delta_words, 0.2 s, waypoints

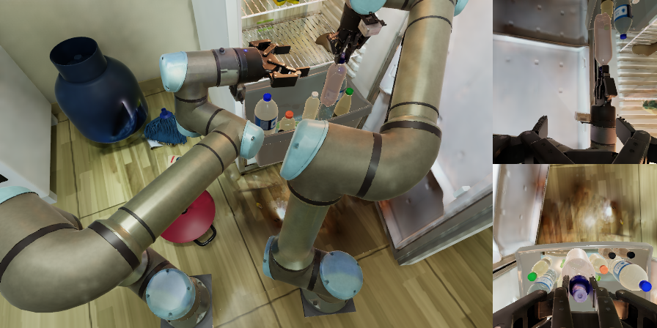R 282 573 743, -2 100 4, -96 -1 -28, 28. L 116 446 576, 90 21 39, -40 1 92, 87. Camera 1187, -2 85 53, 100 2 0

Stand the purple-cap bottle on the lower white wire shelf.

R right 1 up 34 near 15 cw 1 close 28 L up 1 tipaway 0
